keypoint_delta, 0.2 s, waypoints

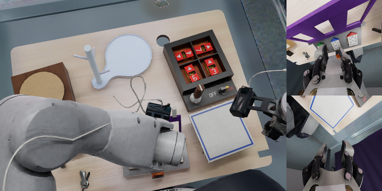R 327 791 187, 0 100 1, 47 -1 88, 44. L 33 932 151, -1 99 13, 98 4 -20, 35. Camera 1029, 0 95 32, 100 0 0

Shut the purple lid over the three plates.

R500500500498500496502500504 L495484516493501490506499503
